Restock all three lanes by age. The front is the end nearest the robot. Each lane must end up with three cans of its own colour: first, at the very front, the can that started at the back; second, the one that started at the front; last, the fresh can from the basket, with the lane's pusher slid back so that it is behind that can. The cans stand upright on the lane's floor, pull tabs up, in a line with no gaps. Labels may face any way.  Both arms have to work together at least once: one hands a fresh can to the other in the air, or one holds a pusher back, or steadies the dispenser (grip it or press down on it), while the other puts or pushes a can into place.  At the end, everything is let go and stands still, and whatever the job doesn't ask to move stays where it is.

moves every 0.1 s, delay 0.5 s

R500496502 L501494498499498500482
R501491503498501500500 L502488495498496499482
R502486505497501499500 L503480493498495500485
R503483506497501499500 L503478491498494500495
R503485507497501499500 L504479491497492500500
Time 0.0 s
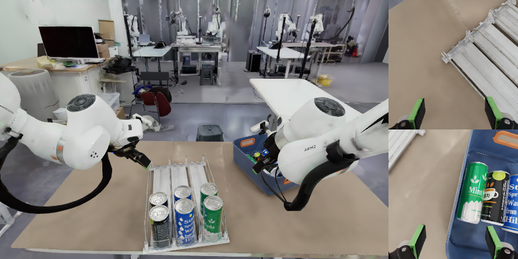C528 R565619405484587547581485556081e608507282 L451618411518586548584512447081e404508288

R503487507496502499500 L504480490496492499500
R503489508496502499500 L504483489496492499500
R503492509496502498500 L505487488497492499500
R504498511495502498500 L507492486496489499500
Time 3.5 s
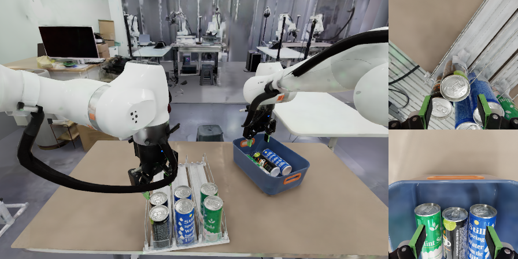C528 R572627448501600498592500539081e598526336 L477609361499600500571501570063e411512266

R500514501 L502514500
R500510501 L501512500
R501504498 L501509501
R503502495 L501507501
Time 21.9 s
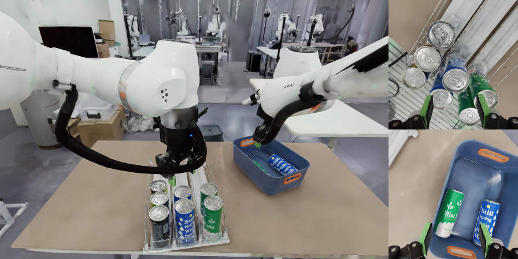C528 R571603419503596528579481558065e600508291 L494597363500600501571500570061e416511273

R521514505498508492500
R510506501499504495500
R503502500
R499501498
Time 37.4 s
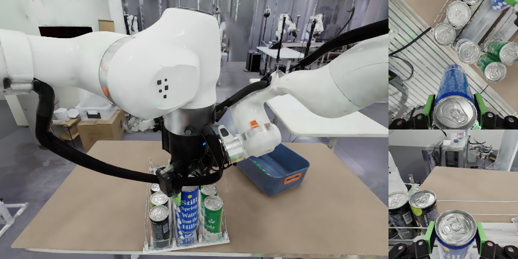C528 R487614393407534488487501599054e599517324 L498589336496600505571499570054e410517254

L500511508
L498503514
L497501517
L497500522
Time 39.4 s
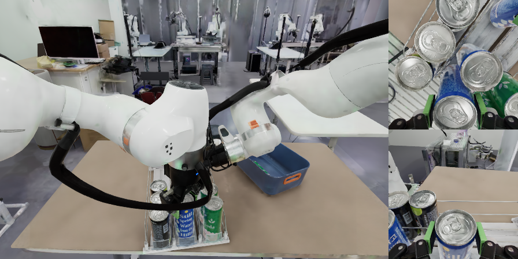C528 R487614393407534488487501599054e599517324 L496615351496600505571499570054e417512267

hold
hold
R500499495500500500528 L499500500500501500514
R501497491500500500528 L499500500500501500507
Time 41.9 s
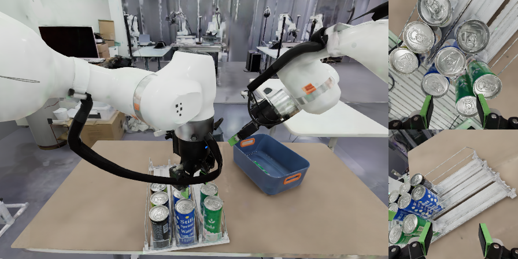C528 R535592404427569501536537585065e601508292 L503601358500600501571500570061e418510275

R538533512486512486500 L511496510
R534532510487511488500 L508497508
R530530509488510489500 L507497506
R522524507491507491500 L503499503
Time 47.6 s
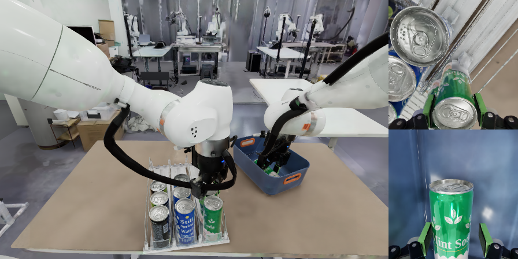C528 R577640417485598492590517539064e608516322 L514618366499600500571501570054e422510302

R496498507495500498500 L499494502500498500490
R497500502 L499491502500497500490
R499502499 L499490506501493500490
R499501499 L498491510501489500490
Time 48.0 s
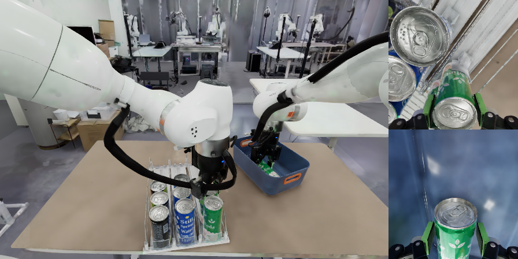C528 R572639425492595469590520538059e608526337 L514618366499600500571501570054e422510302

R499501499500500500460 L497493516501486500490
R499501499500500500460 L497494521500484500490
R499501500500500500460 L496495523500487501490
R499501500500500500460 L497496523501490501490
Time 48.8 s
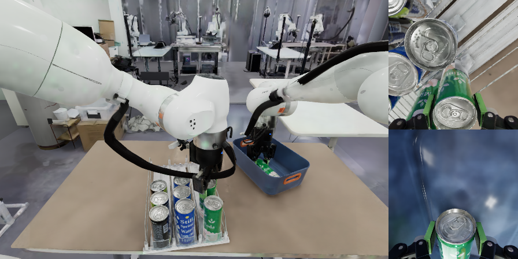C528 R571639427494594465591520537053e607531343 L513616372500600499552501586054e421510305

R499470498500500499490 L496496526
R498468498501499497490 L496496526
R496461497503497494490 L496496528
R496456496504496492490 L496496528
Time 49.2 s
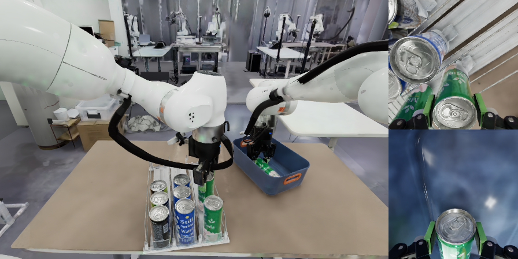C528 R571636427494594466591520538053e606530342 L512616381500600499546501589054e421512312

R495454495505495492490 L496496528
R495456496505495493490 L496496528
R494463496505495495490 L496496527
R493468495505495496490 L496496527
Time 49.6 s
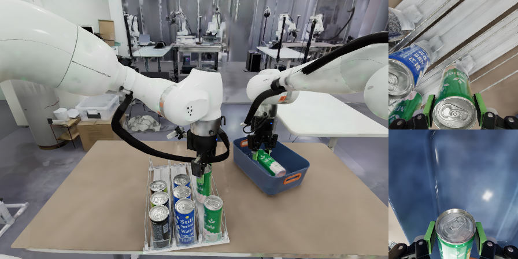C528 R571624427498595468590515540053e605526338 L511616390500600499546501589054e420514319

R490475493506491501490 L496496526
R486478490507488505490 L496496526
R478480486509483510490 L496496525
R472481483510478513490 L496496524
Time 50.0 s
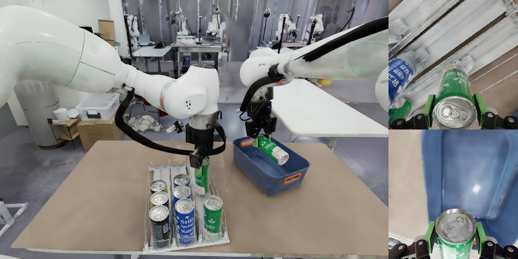C528 R568606426510597476588502547053e602521330 L509616400500600499546501589054e420517326

R466484481512475515490 L497496522
R464486480512473517490 L497496521
R463488479512475518490 L497496519
R463489480512476519490 L497496518
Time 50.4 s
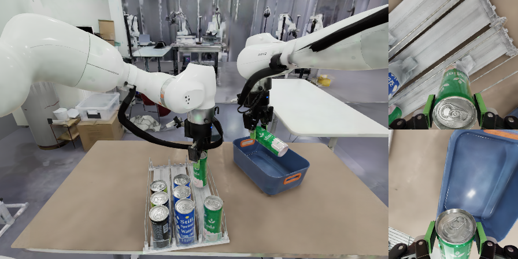C528 R561597423507599488578502563053e601516320 L508616409500600499546501589054e421520332

R465493481511480519490 L498496514
R466495481508485520490 L498496512
R469499484506488521490 L498496508
R469500485505489522490 L499496506
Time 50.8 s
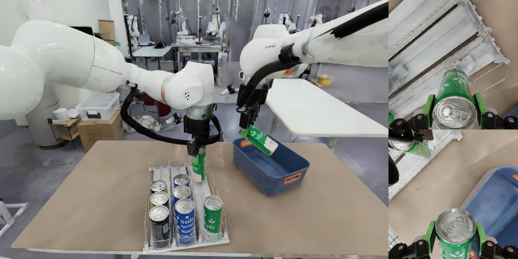C528 R546590416485599505547503588053e601510303 L507616416500600499546501589054e421523336

R469504484504489525490 L499496504
R468504483503488527490 L499496504
R470505485502488528490 L499496504
R469506486501487528490 L499496504
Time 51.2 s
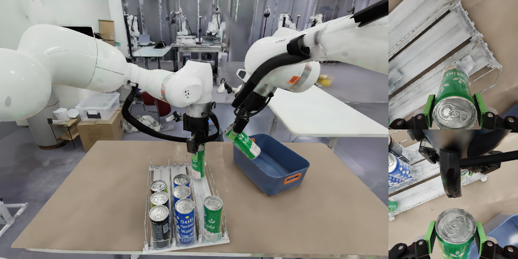C528 R531588408456589510524501597053e601508292 L507616419500600499546501589054e422525338

R472505488500488526490 L499496503
R475505489500489524490 L499497501
R481502491501492518490
R484500494500494515490
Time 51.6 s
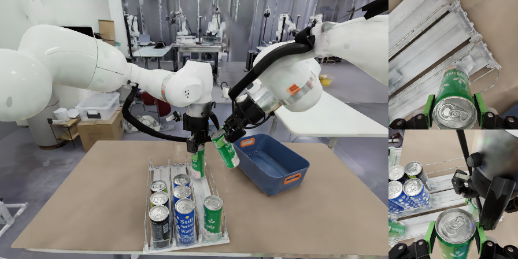C528 R520590402430571505508502600053e602508292 L507616419500600499546501589054e422525338

R492497497500497507490
R496495500500499503490
R499495501
R498495499
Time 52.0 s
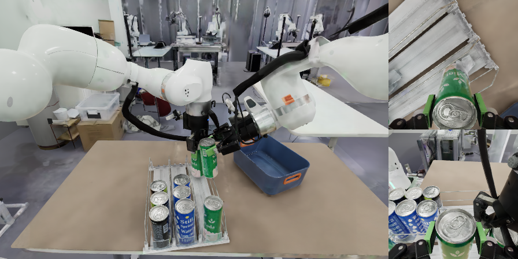C528 R509595397409540490490501599053e601509303 L507615420499600499546501589054e422525339

R499497500
R499497500
R499497500
R500498499
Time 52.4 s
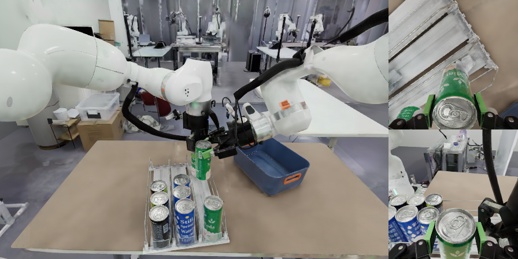C528 R507595396407535488487501599053e601510307 L507615420499600499546501589054e422525338

hold
hold
hold
hold
R500504500
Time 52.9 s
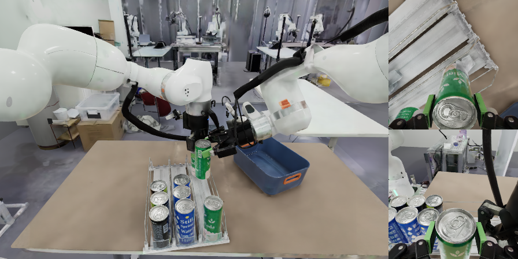C528 R507594396407535488487501599053e601510307 L506615420499600500546501589054e422525338

R500509500
R500514501
R499516502
R499517501 L500488500
R499517501 L500475499
R499517501 L500458499
R499516501 L501453498
R499513501 L502451498500501500490
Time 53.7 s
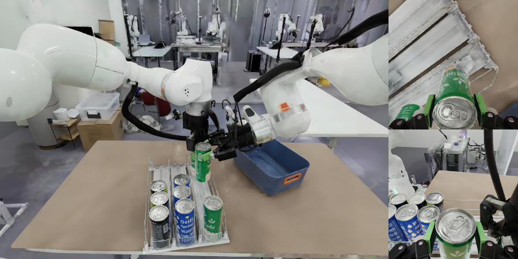C528 R507598396407534488487501599053e601511309 L506615420499600500546501589054e422524338

R499511501 L503451497
R499506501 L504454494499502499490
R499502501 L503458495
R499500502 L502469495498502500490
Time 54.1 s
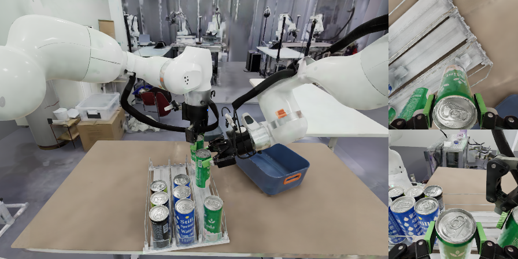C528 R507605396407534488487501599053e600512312 L506601420499600500546500589054e422522335

R500500503 L503477494
R500500503 L506487485499503500490
R500500503 L505493477500503499490
R499500503 L504496458499504499490
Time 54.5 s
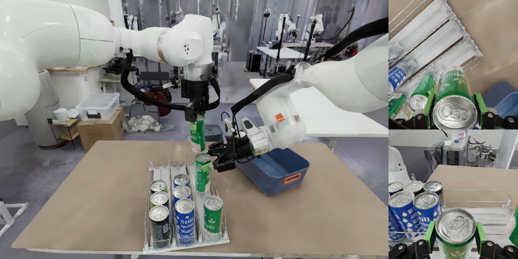C528 R507608395407534487487501599053e600513314 L506582420500600501548499588054e423521332

L504496449500505499490
L505498444500506500490
L507499446500505499490
L507502449499505499490
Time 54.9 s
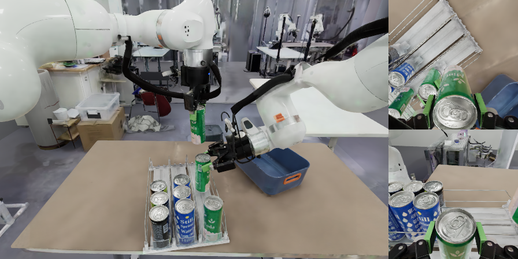C528 R507608395407534487487501599053e600513314 L506575415499600500551500586054e423519328

L507504452499505499490
L509506450500505500490
L512507448500505499490
L512508446500505499490
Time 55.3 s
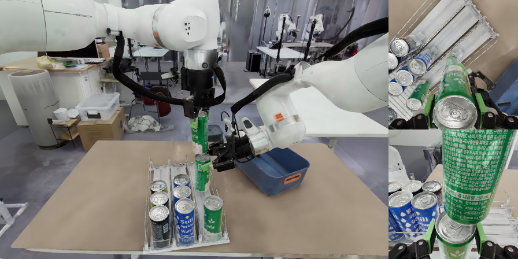C528 R507608396407534488487501599053e600513314 L507573396499600501557500583054e421513314

L512509447499505499490
L512510450500504500490
L512510452500504499490
L511509458500503499490
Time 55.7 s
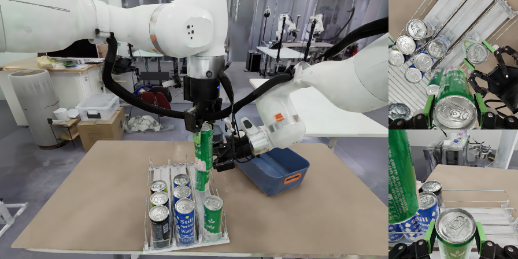C528 R507608396407534488487501599053e600513314 L510574373499600500563500578054e419509295

L510508461499503499490
L509507470499503500490
L507505476
L504502488
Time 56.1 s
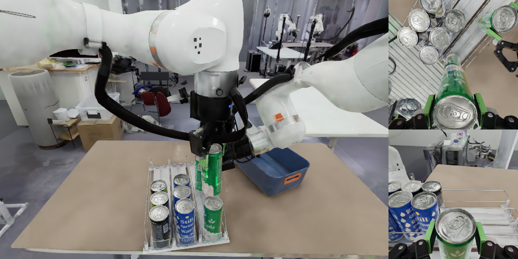C528 R507608396407534488487501599053e600513314 L514578353499600501568500573054e417509282

L503501494
L502501498
L502501498
L502500498
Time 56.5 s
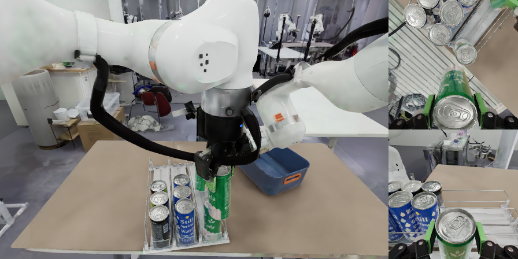C528 R507608396407534488487501599053e600513314 L517581340499600500571500571054e416510276

L502500498
hold
hold
hold
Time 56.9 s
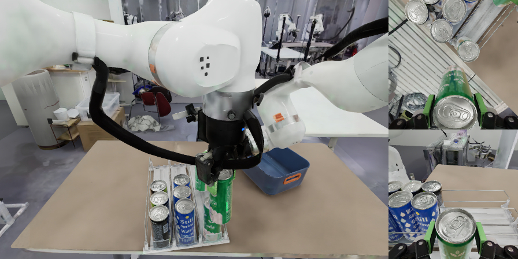C528 R507608396407534488487501599053e600513314 L517581339500600500571500571054e415510275

hold
L499505501503501503490
L499511501506501506490
L500523501507500505490
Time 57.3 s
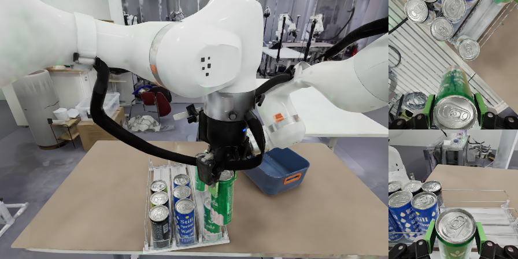C528 R507608396407534488487501599053e600513314 L518581339500600500571500571054e416510275

L501531501505499502490
L499541501504500500490
L500544500504500500490
L500539499
L500531500
L499517506
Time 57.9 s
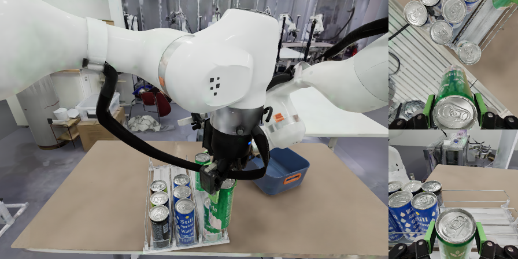C528 R507608396407534488487501599053e600513314 L518587338494600506571500570054e417510276

L499510509
L498503514
L498502517
L497500522
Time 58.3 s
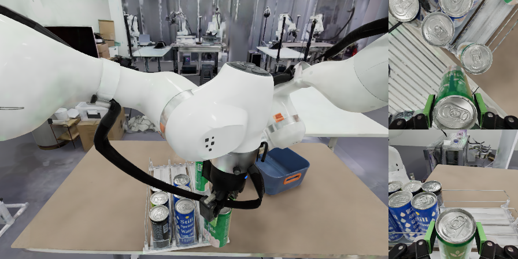C528 R507608396407534488487501599053e600513314 L518605337494599510571497570054e418510276

L496500525
L496500525
L496500523
L497500517
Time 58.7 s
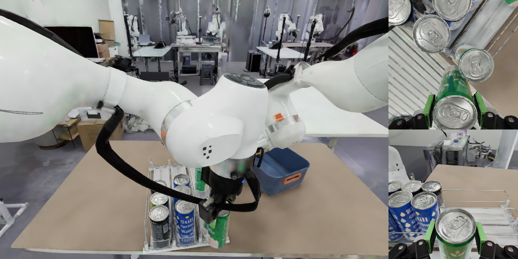C528 R507608396407534488487501599053e600513314 L517607342494599510571497571054e419510280

L498500512
L499503506
L498507503
L498513502499501500490
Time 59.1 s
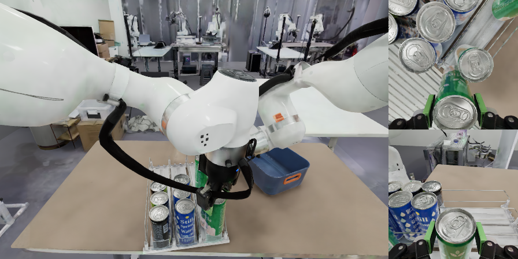C528 R507608396407534488487501599053e600513314 L516607351494599510571497571054e420509284

L499517501
L500518501498500500490
L499518501498500500490
L499515501
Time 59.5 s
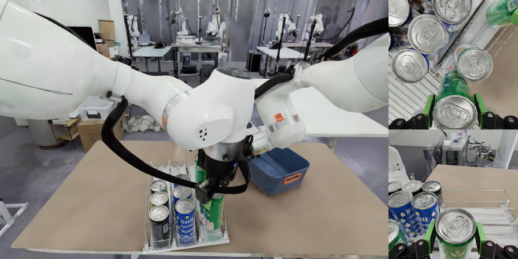C528 R507608396407534488487501599053e600513314 L516608354494599510571497571054e420509288

L499512502
L499506501
hold
hold
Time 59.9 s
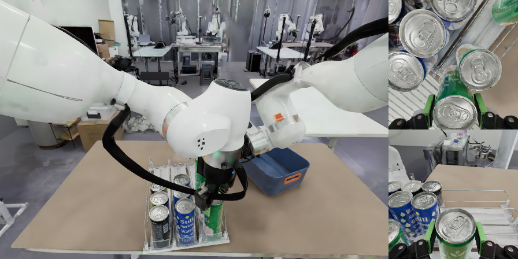C528 R507608396407534488487501599053e600513314 L515615354495600506571500571054e421509291

hold
L499500501500500500514
L500499500500500500507
L500499500500500500507
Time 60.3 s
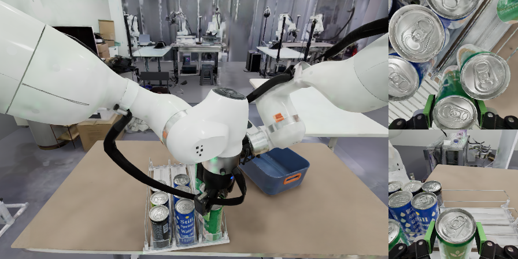C528 R507608396407534488487501599053e600513314 L515618354495600506571500570054e422509294

hold
L498493499498500499500
L498485500497500498500
L498477500496500498500
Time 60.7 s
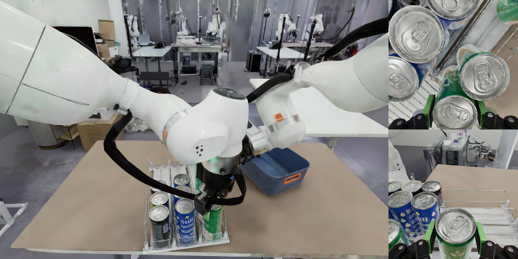C528 R507608396407534488487501599053e600513314 L515618354495600506571499570059e422509294

L498476499496500498500
L499482498497501498500
L498486499498501498500
L491494503499503499471
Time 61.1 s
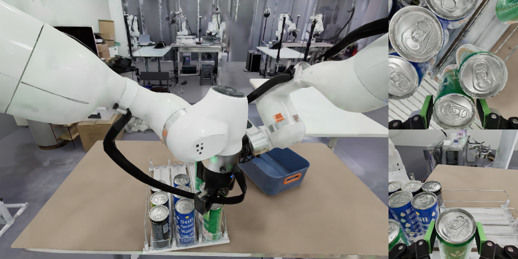C528 R507608396407534488487501599053e600513314 L515615355497600504571499571061e421509292

L483498509499505499471
L467501519499510500474
L458501525499515500483
L448500532499518499493
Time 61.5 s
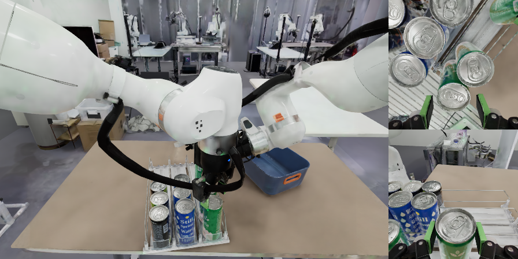C528 R507608396407534488487501599053e600513314 L515608355499600501571500570061e420509288

L444501535499520499500
L441501537500521499500
L442501537500521500500
L448502534500519500500
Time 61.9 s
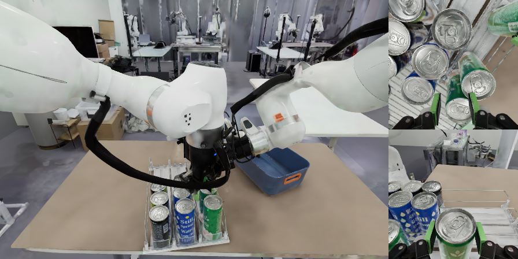C528 R507608396407534488487501599053e600513314 L503607363499600501581501559032e417509285

L453502531500517500500
L467502523500512500500
L477503517500508500500
L491508510500504500500
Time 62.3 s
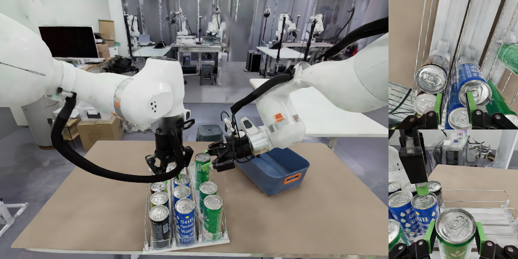C528 R507608396407534488487501599053e600513314 L479607378500600500595500532032e414509283

L496513507
L499523504
L499529504
L499533504
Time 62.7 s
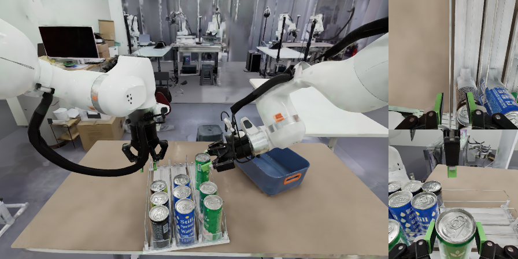C528 R507608396407534488487501599053e600513314 L465608388500600500599500515032e412508285

L499533504
L499526502
L499520502
L500510501500500500468
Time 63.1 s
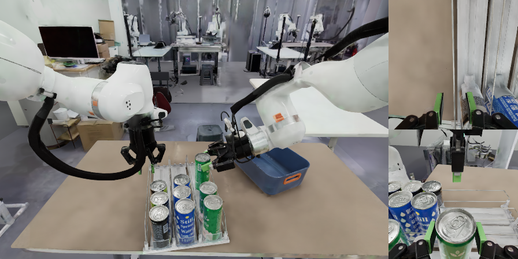C528 R507608396407534488487501599053e600513314 L463614390500600500599500513032e412508289

L500504501500500500468
L500501500500500500470
L500501500500500500480
L500501499500500500490
